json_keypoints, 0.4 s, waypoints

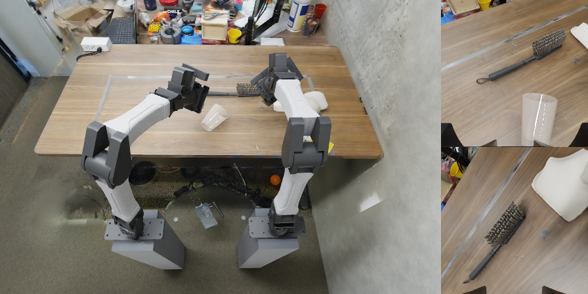R 490 -208 166, 68 -2 -73, -59 -60 -54, 69. L 437 38 159, 70 -34 -63, -48 -87 -6, 46. Camera -185 -34 861, 52 -2 -85, -2 -100 1
{"right": {"points": [408.4, -205.4, 254.0, 516.5, -181.2, 190.1, 463.9, -234.4, 142.5]}, "left": {"points": [352.7, 79.5, 234.6, 420.8, 9.6, 157.4, 452.5, 67.0, 161.3]}}

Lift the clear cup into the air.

{"right": {"points": [400.0, -202.4, 256.8, 507.2, -173.7, 193.4, 458.1, -229.5, 146.2]}, "left": {"points": [394.9, 30.2, 229.1, 401.5, -32.6, 116.8, 459.8, 41.0, 118.3]}}
